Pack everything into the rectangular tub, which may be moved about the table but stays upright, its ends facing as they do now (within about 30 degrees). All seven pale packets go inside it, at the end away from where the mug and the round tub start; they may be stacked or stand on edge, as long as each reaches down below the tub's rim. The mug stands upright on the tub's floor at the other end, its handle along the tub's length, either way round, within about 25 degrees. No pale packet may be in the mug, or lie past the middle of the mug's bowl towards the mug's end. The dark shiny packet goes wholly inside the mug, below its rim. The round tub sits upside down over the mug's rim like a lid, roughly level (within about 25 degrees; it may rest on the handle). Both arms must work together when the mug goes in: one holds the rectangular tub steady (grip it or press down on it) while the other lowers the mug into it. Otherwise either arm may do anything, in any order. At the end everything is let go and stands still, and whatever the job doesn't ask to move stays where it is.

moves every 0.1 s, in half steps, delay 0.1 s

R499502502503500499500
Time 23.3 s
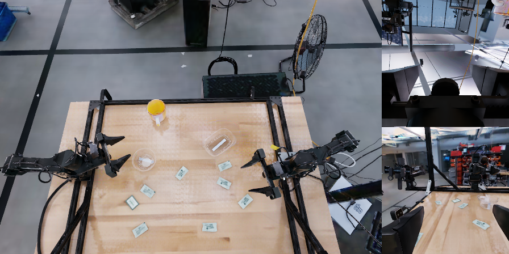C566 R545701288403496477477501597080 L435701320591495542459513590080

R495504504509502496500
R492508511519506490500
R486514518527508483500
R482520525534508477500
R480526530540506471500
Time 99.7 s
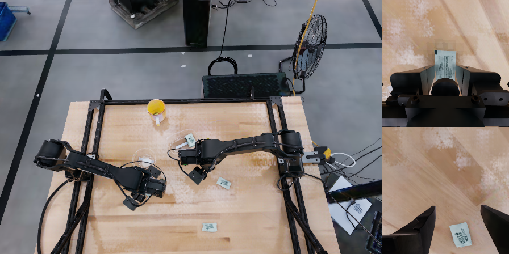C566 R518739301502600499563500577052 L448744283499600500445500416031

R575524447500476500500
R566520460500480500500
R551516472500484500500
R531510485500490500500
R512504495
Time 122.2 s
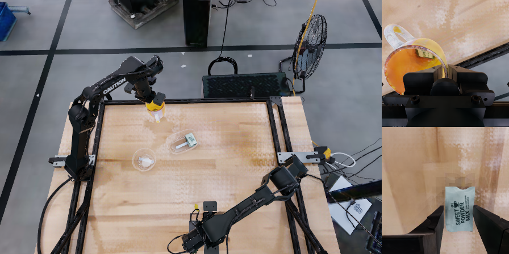C566 R515745248502600500500500600032 L446723379499600499409500541006

R497496501
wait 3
R494496508500504500500
R478492529500512500500
R456488563500524500500
R435484597500538500500
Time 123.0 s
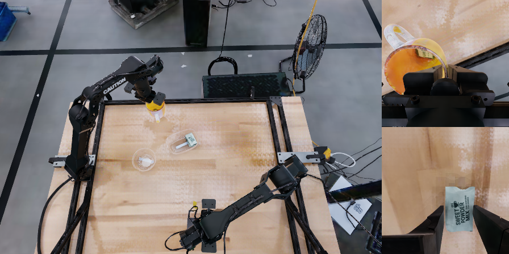C566 R511743253502600500508500600032 L446723379499600499409500541006

R427480626500548500500
R428478654500554500500
R437474675500560500500
R449474688499562502500
R467474695500562500500
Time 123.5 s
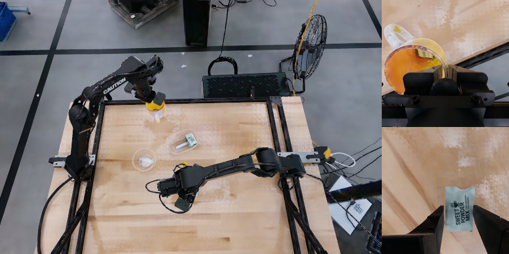C566 R495738292501600499554500584032 L446723379499600499409500541006

R485476696500562500500
R502476682500558500500
R516478662500552500500
R522482634500542500500
R523488602500532500500
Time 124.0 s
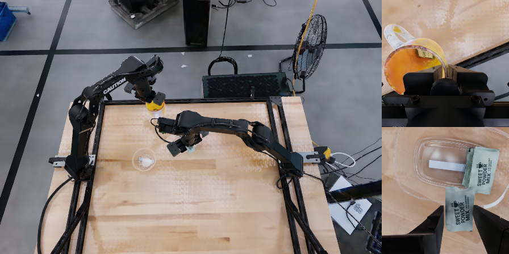C566 R495732336501600499586500551032 L446723379499600499409500541006

R514492559500518500500
R507498522500508500500
hold
hold
hold
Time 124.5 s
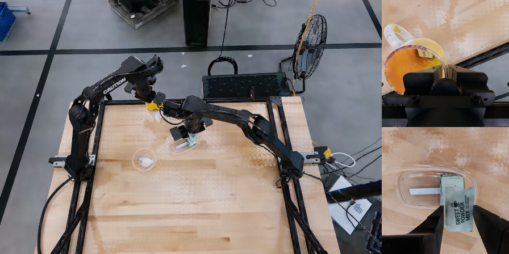C566 R497732343501600498590500543032 L446723379499600499409500541006

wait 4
R498508499
R498516499
R500520500
R501518498
R498514499
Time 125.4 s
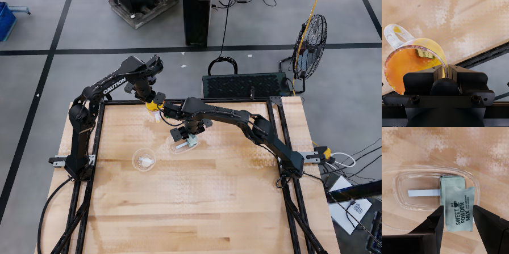C566 R497735343501600498590500543032 L446723379499600499409500541006

R498512499
R500512500500498500500
R501510498
R500506500
R500504500500500500514
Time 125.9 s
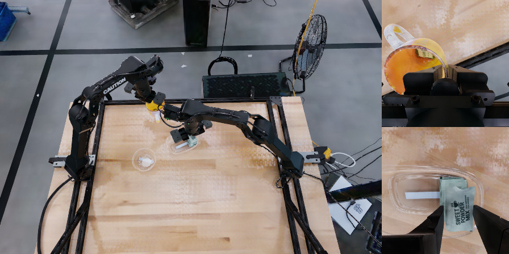C566 R497738343501600498590500544032 L446723379499600499409500541006

R500500500500500500508
hold
hold
hold
hold
